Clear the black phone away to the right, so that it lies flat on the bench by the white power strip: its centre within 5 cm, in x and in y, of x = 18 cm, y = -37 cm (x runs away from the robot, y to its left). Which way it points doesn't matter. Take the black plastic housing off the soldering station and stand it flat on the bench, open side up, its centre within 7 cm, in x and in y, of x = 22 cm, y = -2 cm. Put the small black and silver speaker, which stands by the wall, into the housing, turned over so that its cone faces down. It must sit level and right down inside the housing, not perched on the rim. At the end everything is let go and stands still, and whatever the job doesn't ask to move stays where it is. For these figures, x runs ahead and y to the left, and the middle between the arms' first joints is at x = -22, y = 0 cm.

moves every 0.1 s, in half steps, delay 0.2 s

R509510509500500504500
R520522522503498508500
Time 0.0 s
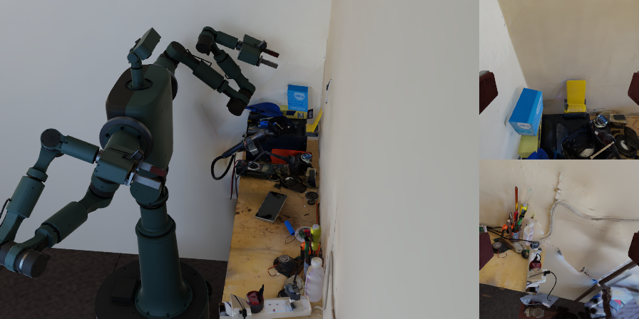C534 R448699523593534489500470405086e358722482 L533714739593536492490503401086e501752745

R536540537505496512500e498458502 L502496502
R547554550508494517500e491434509
R558566561508494521500
R565574566508494523500
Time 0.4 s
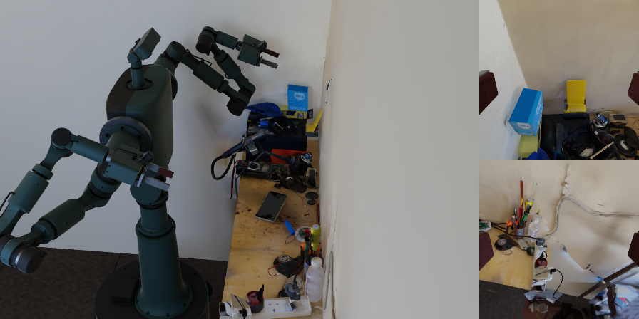C534 R455706530591541492504472404086e356711486 L533714739593536492490503401086e501752745

R565576568507494525500
R565576566506494523500
R563576566506494523500
R563578570505492526500
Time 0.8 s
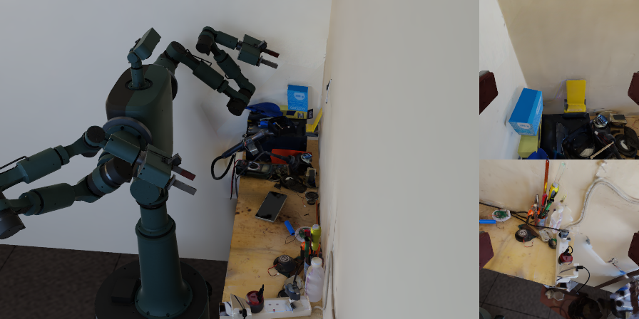C534 R470720545583555499513479403086e357680500 L533714739593536492490503401086e501752745

R561576568500490524500
R559576573500488522500
R555578571498486524500
R558582579496482524500e723462498
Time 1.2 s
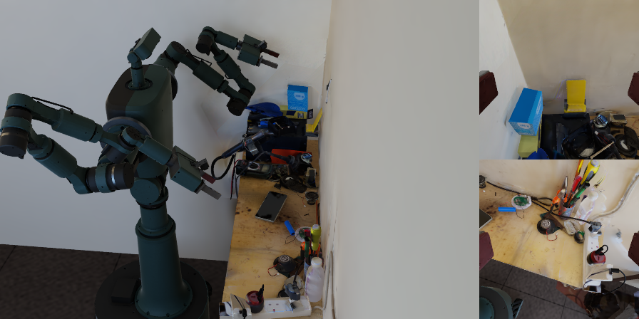C534 R483736560573568506522486403086e380648523 L533714739593536492490503400086e501752745

R554582579498482524500
R552578581498482522500
R550576579498482520500
R548576584496480520500
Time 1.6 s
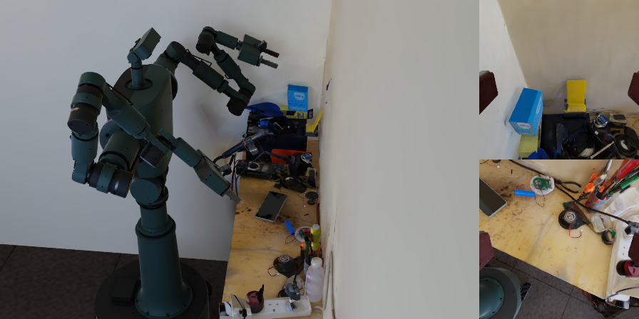C534 R495752577559580513537488408086e418640532 L533714739593536492490503400086e501752745

R546574582494480521500
R547574586494478521500
R543574588492474519500
R541574588492472519500
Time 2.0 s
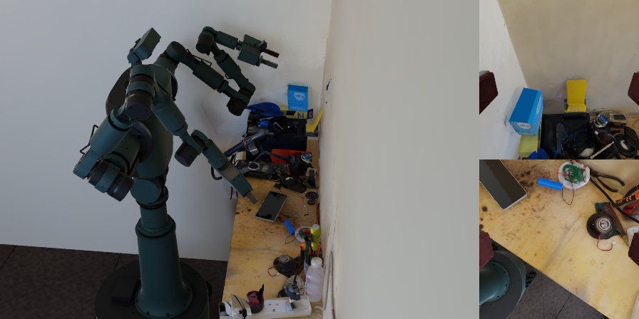C534 R506767595544588519553491416086e440645553 L533714739593536492490503400086e501752745

R539572591490470519500
R537570589490470517500e528580646
R533572591489468515500e532592619
R533572591487468513500
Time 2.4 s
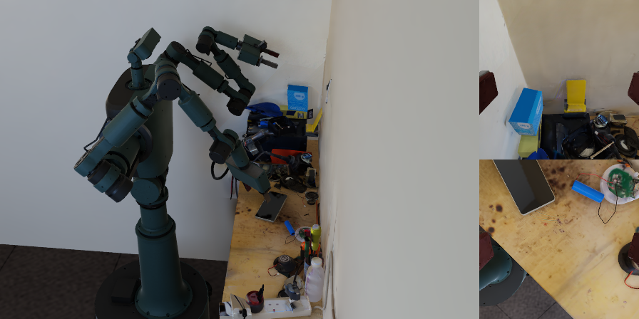C534 R515782613528594519571494430086e450658583 L533714739593536492490503400086e501752745

R529570592487466515500
R531566587489466515500
R519556574491472513500
R516548563493476511500
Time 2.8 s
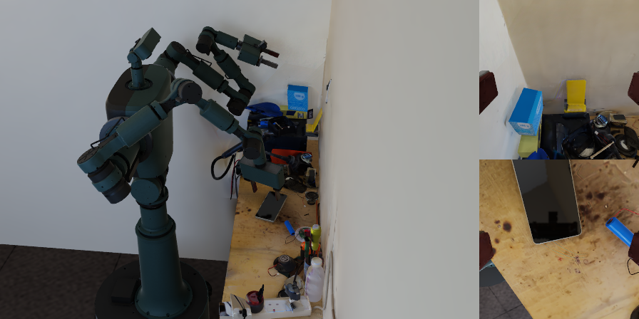C534 R523796632513598516587496450086e458678600 L533714739593536492490503400086e501752745

R510534543495484507500
R505522532498490504500
R502512516
R501506506
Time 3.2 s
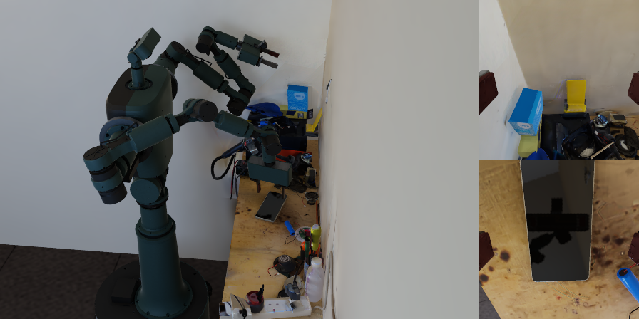C534 R526803642506599512593499462086e465693603 L533714739593536492490503400086e501752745

hold
hold
hold
R498500502
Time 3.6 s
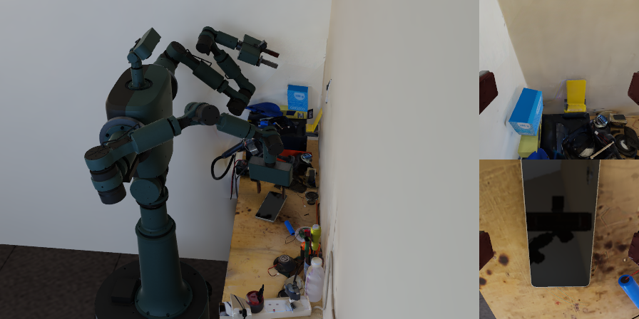C534 R526804642506599512593499463086e466696603 L533714739593536492490503400086e501752745

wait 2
R498520500
R500536498
R500554496
R500566496
R500552498
R500532500
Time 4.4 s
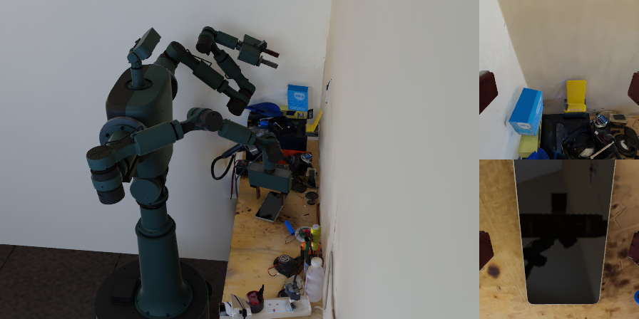C534 R525815642505599513593500463086e468701603 L533714739593536492490503400086e501752745

R500516500
R500504498
R500500500
hold
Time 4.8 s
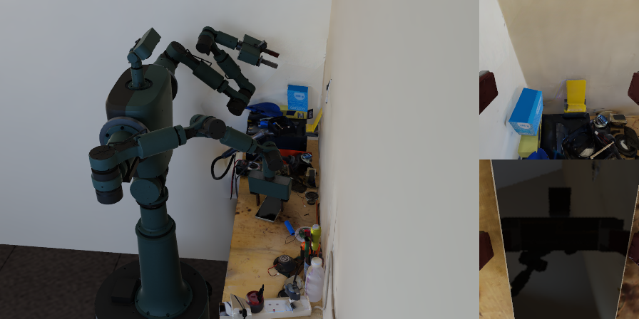C534 R525819642505599513593500463086e469705602 L533714739593536492490503400086e501752745

hold
R502500500500500500473
R500500500500500500473
R500500500500500500487
R500500500500500500487
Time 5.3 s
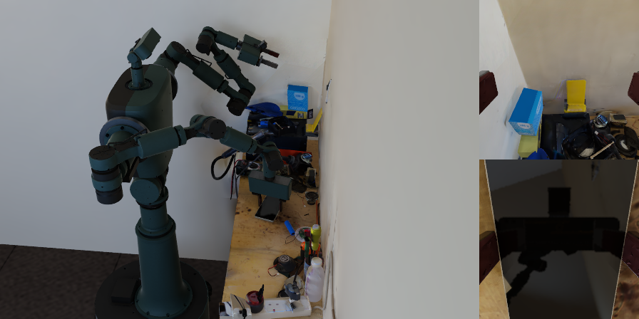C534 R525819642505599513593500463074e469705602 L533714739593536492490503400086e501752745

R500500500500500500486
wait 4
R500482500
R500464500
R496438484
R493420471
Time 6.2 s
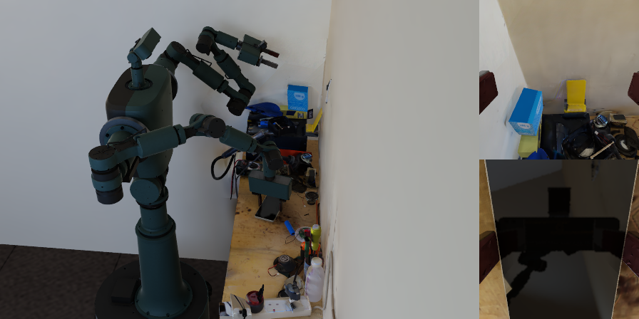C534 R526816641505599512593499462074e468701602 L533714739593536492490503400086e501752745

R487440431
R479468393
R476486380
R474498378
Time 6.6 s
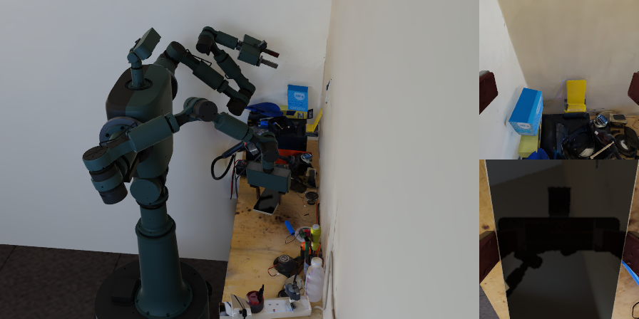C534 R522804627505599512593500464074e465687598 L533714739593536492490503400086e501752745

R474500380
R472502378
R474500380
R474502380
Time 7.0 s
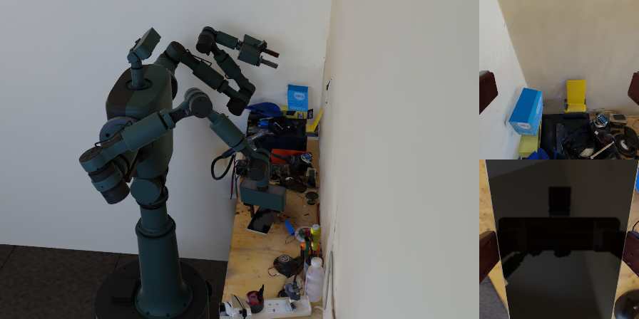C534 R516804601505599512593500464074e467675584 L533714739593536492490503400086e501752745

R474502378
R472502378500500500490
R474500380e501484409
R474502380e497488410
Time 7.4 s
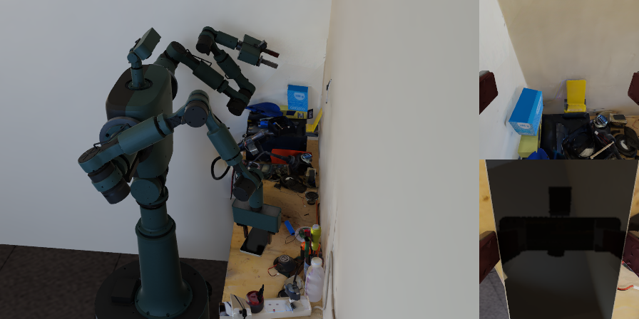C534 R510804576505599513593500464074e469669565 L533714739593536492490503400086e501752745

R475520392
R479538410
R489552449
R497558488
